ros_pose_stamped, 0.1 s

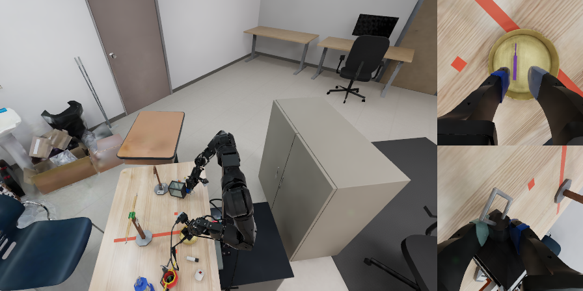R 211 -219 59, 44 55 -71, 31 65 70, 22. L 221 43 76, 35 -35 -86, -71 -71 0, 19. Camera 123 560 1116, -10 -74 -66, -99 13 0
right_pose: {position: {x: 0.2106, y: -0.2187, z: 0.0587}, orientation: {x: 0.234, y: 0.894, z: 0.349, w: 0.157}}
right_gripper: {position: 0.0221}
left_pose: {position: {x: 0.2206, y: 0.0429, z: 0.0760}, orientation: {x: 0.892, y: -0.370, z: 0.240, w: 0.099}}
left_gripper: {position: 0.0188}

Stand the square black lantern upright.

right_pose: {position: {x: 0.2272, y: -0.1962, z: 0.1048}, orientation: {x: 0.341, y: 0.848, z: 0.393, w: 0.096}}
right_gripper: {position: 0.0090}
left_pose: {position: {x: 0.2207, y: 0.0428, z: 0.0760}, orientation: {x: 0.892, y: -0.370, z: 0.240, w: 0.099}}
left_gripper: {position: 0.0191}
